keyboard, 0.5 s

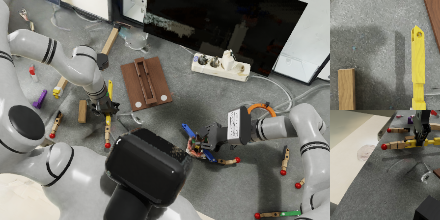R 111 908 274, -70 70 10, 13 -1 99, 26. L -190 949 374, 0 100 0, 100 0 1, 12. Camera 1013, 0 93 38, 100 0 0

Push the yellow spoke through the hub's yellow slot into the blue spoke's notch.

R> s1 e18 x26 L> d27 r10 s37 e20 x12
